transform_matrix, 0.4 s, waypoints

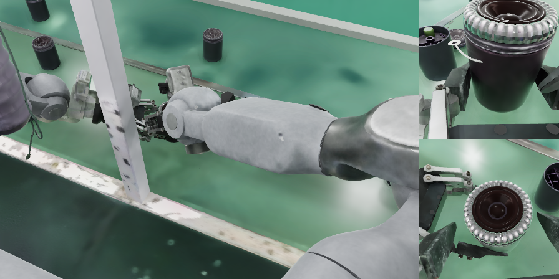R 577 111 115, 52 47 -71, 67 -74 0, 87. L 585 107 81, 40 -85 -34, -91 -42 -1, 61. Camera 21 -227 790, 60 26 -76, 40 -92 0
right matrix: 0.529 0.672 0.518 0.577 0.480 -0.741 0.470 0.111 0.699 0.001 -0.715 0.115; gripper: 0.087
left matrix: 0.137 -0.907 0.399 0.585 -0.310 -0.422 -0.852 0.107 0.941 -0.006 -0.339 0.081; gripper: 0.061

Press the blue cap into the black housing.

right matrix: 0.522 0.672 0.525 0.559 0.472 -0.741 0.478 0.087 0.710 -0.002 -0.704 0.157; gripper: 0.088
left matrix: 0.145 -0.907 0.395 0.582 -0.316 -0.421 -0.850 0.109 0.937 -0.002 -0.348 0.075; gripper: 0.048
